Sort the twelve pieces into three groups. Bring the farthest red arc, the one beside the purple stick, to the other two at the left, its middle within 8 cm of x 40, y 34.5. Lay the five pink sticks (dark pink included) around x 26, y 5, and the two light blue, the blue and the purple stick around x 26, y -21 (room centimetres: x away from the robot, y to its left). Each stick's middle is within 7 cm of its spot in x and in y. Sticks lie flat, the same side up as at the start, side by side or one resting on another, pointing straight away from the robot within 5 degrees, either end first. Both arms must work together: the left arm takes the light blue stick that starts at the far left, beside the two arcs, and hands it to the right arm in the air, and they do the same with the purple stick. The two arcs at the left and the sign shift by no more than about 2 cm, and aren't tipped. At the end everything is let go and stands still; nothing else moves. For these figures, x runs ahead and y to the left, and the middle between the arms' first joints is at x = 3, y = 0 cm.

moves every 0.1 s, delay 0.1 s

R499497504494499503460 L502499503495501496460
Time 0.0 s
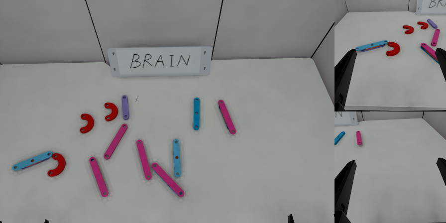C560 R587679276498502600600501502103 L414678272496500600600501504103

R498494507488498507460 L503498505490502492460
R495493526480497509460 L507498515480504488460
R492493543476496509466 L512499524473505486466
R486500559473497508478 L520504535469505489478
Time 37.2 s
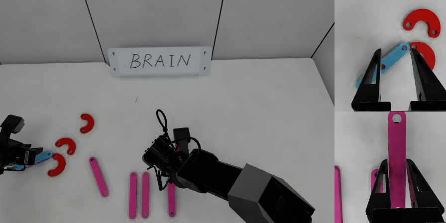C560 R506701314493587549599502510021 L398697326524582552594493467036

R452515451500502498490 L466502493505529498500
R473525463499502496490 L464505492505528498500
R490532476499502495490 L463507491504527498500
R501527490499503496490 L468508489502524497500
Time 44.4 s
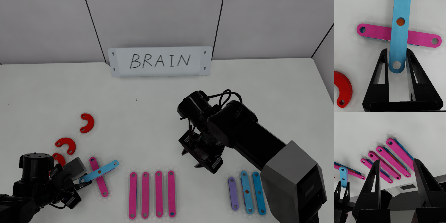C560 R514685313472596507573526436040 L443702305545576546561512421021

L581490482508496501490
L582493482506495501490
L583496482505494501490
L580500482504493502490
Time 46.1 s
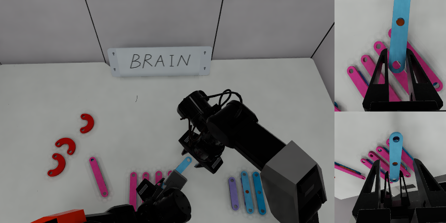C560 R514685313472596507573526436040 L498697301525570567578526444021

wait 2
R500509499499500499500
R501518498498500498500
R498528497497500498500
R495533498497500499500
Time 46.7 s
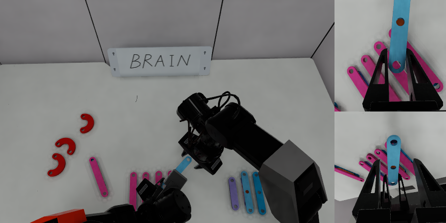C560 R514690313473596506573525436040 L498697301525570567578526444021

R493526501499500500500
R493518504500501500500
R494508504501500501469
R496505502501500501469
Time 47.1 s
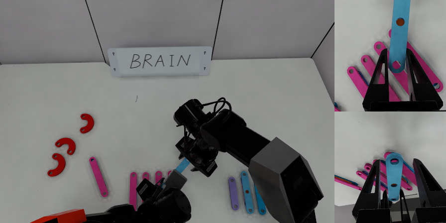C560 R512696314472596506572525435034 L498697301525570567578526444021

R498503500500500500481
R499502499500500499490
R499501499500500499490
R498501499500500500490
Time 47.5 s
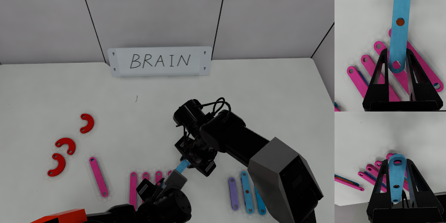C560 R511697315471596507572526435020 L498698301525570567578526444021

R498501499
hold
hold
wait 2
L500499500500500500517
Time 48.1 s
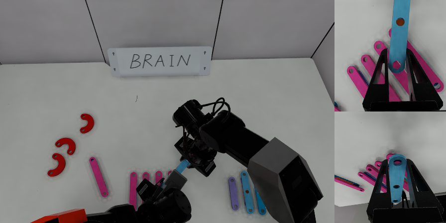C560 R511697315472596507572526435020 L498698301525570567578526444021

L500499499500500500517
L499492495500500499512
R502500501 L498486490
R510500508 L489475486499496497500
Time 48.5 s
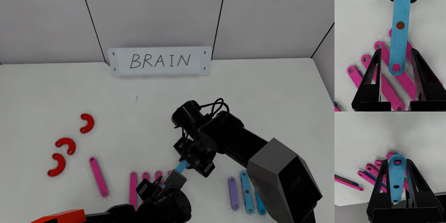C560 R511697314472596507572526436020 L498697300525570567579526444036

R517500514500502500490 L480469485498491495500
R528502510499494496490 L464477493495483495500
R535503501498485493490 L455488501493477496500
R535504491497476491490 L452499508492473497500
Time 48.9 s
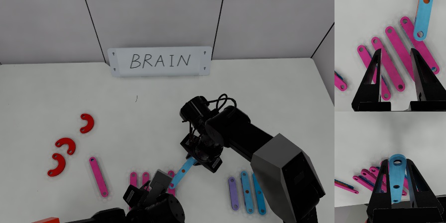C560 R518698317474596504578524442020 L489689296516572567589518459036

R533505485496470489490 L454503511492471496500
R533509478495468487490 L457507513491471495500
R534513474494468487490 L457509513491471495500
R531520475493475489490 L456510514491470495500
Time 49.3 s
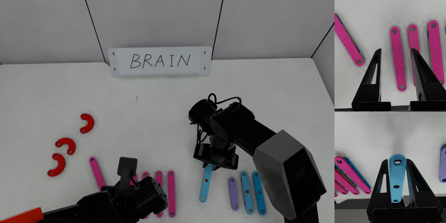C560 R533702310493599491599506486020 L469692300494580560600506502036

R525524480494483492490 L455510513491470495500
R513521492498491496490 L457510512492474496500
R505515500501496499490 L460510510492478497500
R500508505503498500514 L471508506494485497500
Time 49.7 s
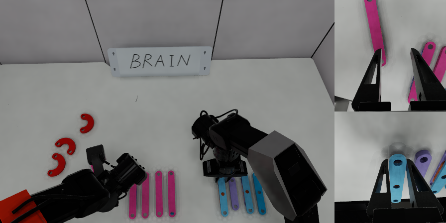C560 R539710305501599486600499501020 L456695304482586548594501533036

R500504504502500500510 L479507503496491498500
R500501502501500500506 L489504499497496499500
L495501498
L498500498
